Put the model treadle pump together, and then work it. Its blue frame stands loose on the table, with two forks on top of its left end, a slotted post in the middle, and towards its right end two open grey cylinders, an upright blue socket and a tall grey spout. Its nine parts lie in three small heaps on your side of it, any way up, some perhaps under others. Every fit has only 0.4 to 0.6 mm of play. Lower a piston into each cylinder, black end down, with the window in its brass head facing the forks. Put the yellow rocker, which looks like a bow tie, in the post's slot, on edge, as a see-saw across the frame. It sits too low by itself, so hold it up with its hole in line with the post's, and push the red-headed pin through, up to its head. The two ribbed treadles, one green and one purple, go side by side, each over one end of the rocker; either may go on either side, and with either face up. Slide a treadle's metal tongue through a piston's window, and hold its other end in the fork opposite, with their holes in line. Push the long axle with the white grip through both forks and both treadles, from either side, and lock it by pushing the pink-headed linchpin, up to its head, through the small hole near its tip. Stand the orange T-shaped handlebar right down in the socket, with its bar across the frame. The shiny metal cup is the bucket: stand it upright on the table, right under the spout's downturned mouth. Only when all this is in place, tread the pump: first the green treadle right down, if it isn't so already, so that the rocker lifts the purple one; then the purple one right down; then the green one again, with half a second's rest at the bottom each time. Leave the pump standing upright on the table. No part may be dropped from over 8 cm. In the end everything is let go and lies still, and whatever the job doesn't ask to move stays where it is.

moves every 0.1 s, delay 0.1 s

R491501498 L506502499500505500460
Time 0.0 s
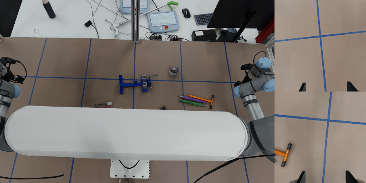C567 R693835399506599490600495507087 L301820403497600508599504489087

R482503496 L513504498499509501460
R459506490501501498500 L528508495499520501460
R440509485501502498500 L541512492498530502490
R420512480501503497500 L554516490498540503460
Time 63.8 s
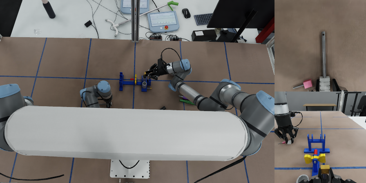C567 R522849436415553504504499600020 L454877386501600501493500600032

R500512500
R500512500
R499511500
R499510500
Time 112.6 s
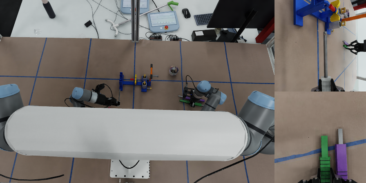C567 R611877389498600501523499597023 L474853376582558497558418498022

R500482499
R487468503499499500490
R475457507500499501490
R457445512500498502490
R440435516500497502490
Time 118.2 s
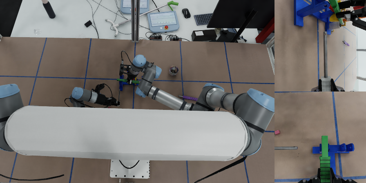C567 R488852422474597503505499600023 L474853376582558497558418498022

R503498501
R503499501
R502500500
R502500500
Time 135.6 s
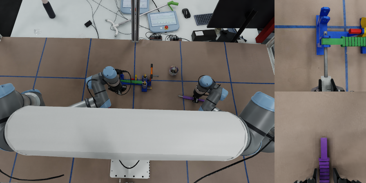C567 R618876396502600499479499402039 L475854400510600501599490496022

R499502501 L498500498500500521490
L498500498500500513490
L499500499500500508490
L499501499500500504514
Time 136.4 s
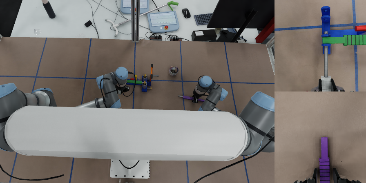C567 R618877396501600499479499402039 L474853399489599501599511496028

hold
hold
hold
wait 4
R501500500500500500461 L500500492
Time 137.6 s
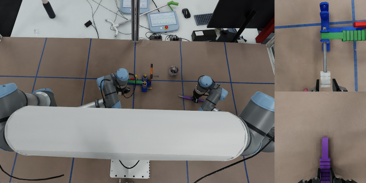C567 R618877396501600499479499402023 L475853396489599501599511496032

R501500500500500500477 L497502480499500477500
R500491500500499500477 L498501488499500465500
R499481500 L498500494499500456500
R486470504500490500490 L497498498499500450500
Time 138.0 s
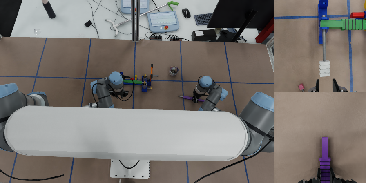C567 R618877396502600499479499402023 L475854390506600500600494496032

R473462508500482501490 L496496499499500447500
R457456512500470502490 L494497498498500447467
R443451517500461503490 L493497498498501448467
R434448519500455503490 L493499498498501452467
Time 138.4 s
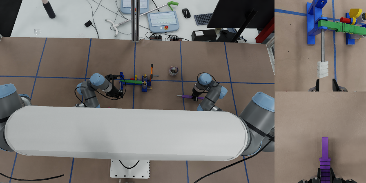C567 R614869398501600499492499400023 L477854390545589499589455496032

R429446520501451503490 L492500498498502455490
R427445521501450503490 L492501498498502463477
R426444521501449503490 L492501499498502470492
R426444521502448504490 L493500503499501479500
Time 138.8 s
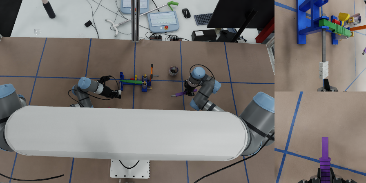C567 R598857403499600499531500405023 L476854390573569497569427497000

R425443521502448504490 L496498508499501487500
R425443521502448504490 L497498513500500493500
R425443521503448504490 L498498516500500497500
R425443521503448503490 L499499518
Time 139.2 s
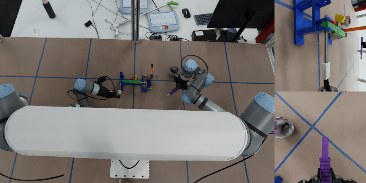C567 R580844408496600500568502427023 L475854391581558495558419497000

R425444521503448503490 L499499518
R425444521504448503490 L499499518
R425444521504448503490 L499499517
R425447521504448503490 L499499513
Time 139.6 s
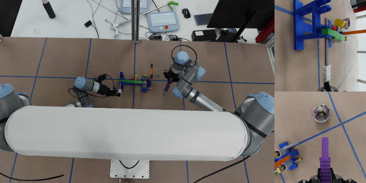C567 R563831414494600500593506463023 L476854395582558495558418497000

R425448521504447503490 L499498509
R423458522505446504490 L499498505
R421467523505445504490 L499498503
R420476523506444504490 L499499502
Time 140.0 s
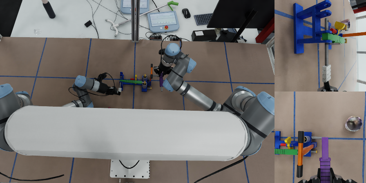C567 R545819419491600500599509506023 L476854397582558495558418497000

R418482523507443504490 L499499502
R416486522507443503490 L499499502
R416488522508442503490
R416489522508442503490
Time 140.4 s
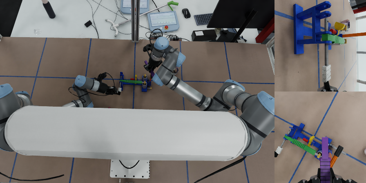C567 R526814426488599501585510551023 L476854398582558496558418497000

R416489522508442503490
R419501520508445503490
R423513519508448503490
R434540516507456503490
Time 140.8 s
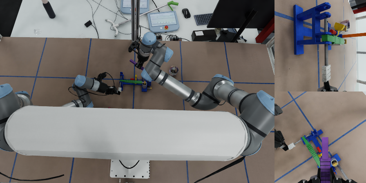C567 R507813432486599501552507585023 L475854398582558496557418497000

R445564513506463503490
R455577510505471502490
R463582508504476502490
R471574505503481501490
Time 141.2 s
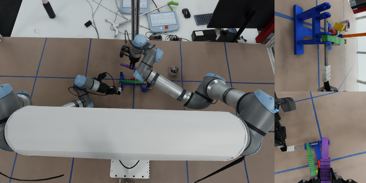C567 R494826436483599501521503598023 L475854398582558496557418497000

R477565504503485501490
R483552502502489501490
R488542501501493501490
R492532499501496501490
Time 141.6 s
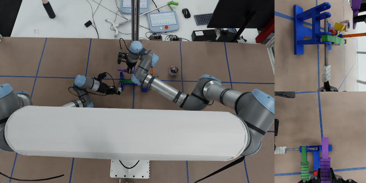C567 R489843438483598501508501600023 L475854398582558496557418497000

R495526499
R496517498
R497510498
R498506498
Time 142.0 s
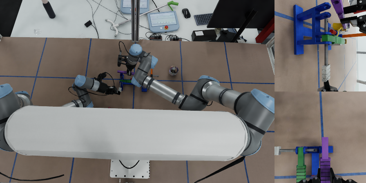C567 R488849438482598501506500600023 L475854398582558496557418497000

R498503498
R498502498
R498502498
R498502498
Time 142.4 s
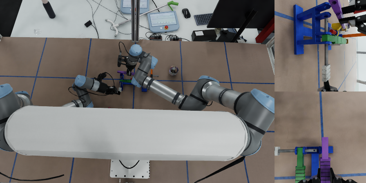C567 R488850438482598501505500600023 L475854398582558496558418497000

R498501498
hold
hold
hold
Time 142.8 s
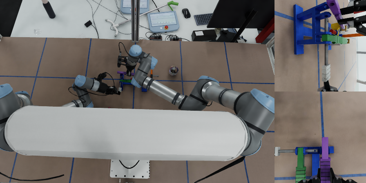C567 R487851438482598501506500600023 L475854398582558496558418497000

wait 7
R502500501500499500490
R504501501501498501490
R505501501
R506501501
R508503501
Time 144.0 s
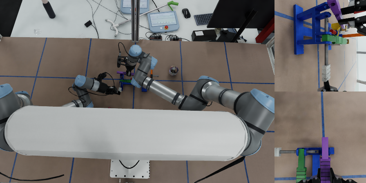C567 R487850437481598501504500600023 L475854398582558496558418497000

R507503502
R507503502
R506503502
R506502501
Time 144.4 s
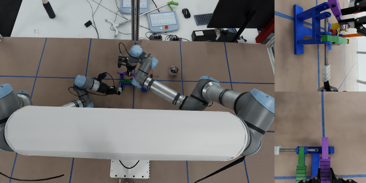C567 R488850437481598502504499600023 L475854398582558496558418497000

R506502501
R506502501
R506502501
R506503501
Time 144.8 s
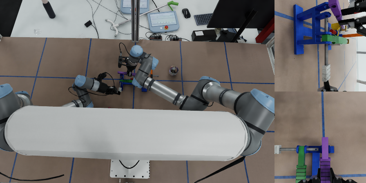C567 R488850437481598502503499600023 L475854398582558496558418497000

R506502501
R505502501
R504502501
R504501501
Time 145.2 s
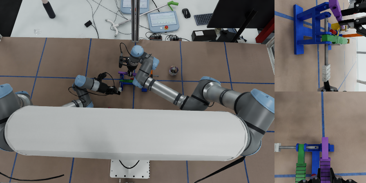C567 R489851437481598502504499600023 L475854398582558496558418497000

R504501501
R504501501
R504502501
R502501501
hold
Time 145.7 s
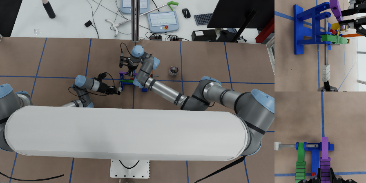C567 R490851437481598502504499600023 L475854398582558496558418497000

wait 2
R500501500
R500501500500500499490
R501502499
R501502499500501498490
hold
R499501499500500498490
R498501498
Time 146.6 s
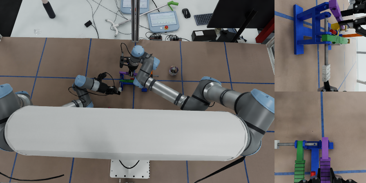C567 R491852438482598502504499600023 L475854398582558496558418497000

R497500498500500498490
R497500498
R498500498
R499501498500500498490
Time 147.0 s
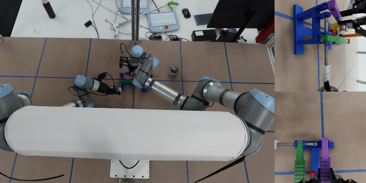C567 R491852438484599502504499600023 L475854398582558496558418497000

R501502499500500497490
R502504499500500496490
R503505499500500496490
R504506499499500496490
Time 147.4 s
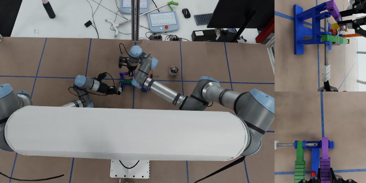C567 R491852437486599502504499600023 L475854398582558496558418497000

R505506499499499496490
R505506499499499496490
R505507500500499495490
R505507500500499495490
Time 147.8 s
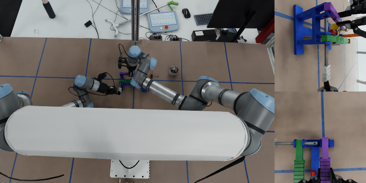C567 R492853437490599501504499600023 L475854398582558496558418497000

R505507500500499496490
R504505500500500497490
R503503500
R503502500
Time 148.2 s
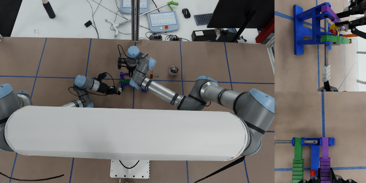C567 R493854437493600502503499600023 L475854398582558496558418497000

R502501500
R502501500
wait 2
L500500502
L500500504
L500500506
L500500508
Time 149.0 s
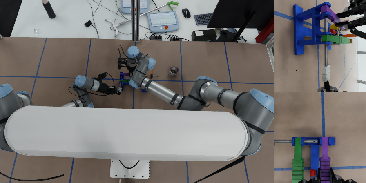C567 R493855437494600502503499600023 L475854398582558496557418497000

L500500508
L500500507
L500500506
L500500506
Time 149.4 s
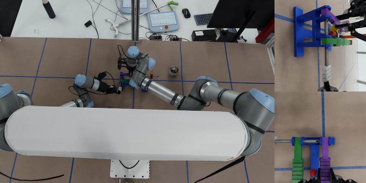C567 R493855437494600502503499600023 L475854399582558495557418497000

L500500505
L500500505
L500500505
L501500505
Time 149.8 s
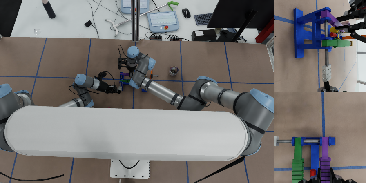C567 R493855437494600502503499600023 L475854400582558495557418497000

L500500505
L500500505
R501500500500500500514 L500499505
R501500500500500500508 L500499505
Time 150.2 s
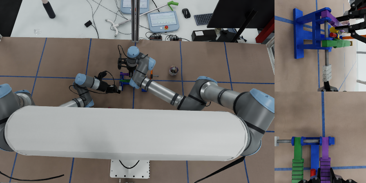C567 R493855437494600502503499600023 L476854401582557495557418497000

R501500500500500500508 L500499505
R500500500500500500508 L500499505
L500500504
L500500502
